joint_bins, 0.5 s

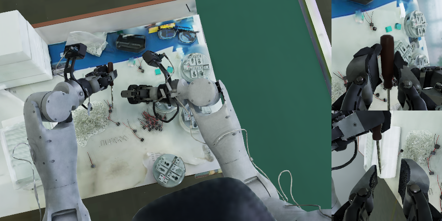R joints -65 -97 86 -82 -31 4 68, 496 42 165, 37 86 -35, 12 -41 -90, 29. L joints 48 -85 -81 -72 40 -7 -72, 566 67 177, 38 -67 -63, -35 -74 57, 14. Camera 203 10 1148, 21 -7 -98, -30 -95 0

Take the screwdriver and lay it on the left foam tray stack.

124 194 128 60 125 198 170 64 152 186 122 72 112 157 98 0
